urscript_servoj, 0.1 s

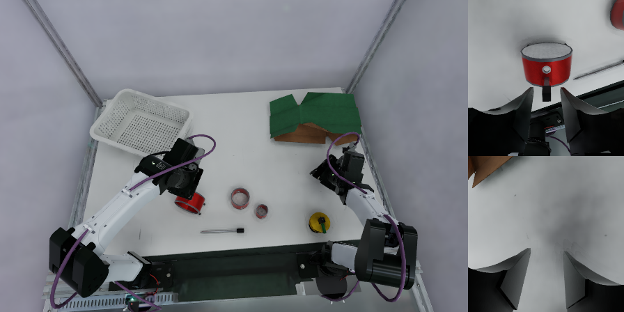R joints -14 74 31 -4 -12 26, 309 -332 47, 69 4 -72, -40 -81 -43, 50. L joints -35 81 69 -58 -4 -9, 236 151 143, 30 -14 -94, -42 -91 0, 43. Camera -85 13 959, 48 -3 -88, -6 -100 0
servoj([-0.2397, 1.2884, 0.5369, -0.0636, -0.2088, 0.4534]) # right
rq_move(116) # right
servoj([-0.6107, 1.4102, 1.2099, -1.0134, -0.0640, -0.1608]) # left
rq_move(136) # left

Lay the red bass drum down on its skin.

servoj([-0.3600, 1.3788, 0.5092, 0.2736, -0.3396, 0.4834]) # right
rq_move(129) # right
rq_move(140) # left
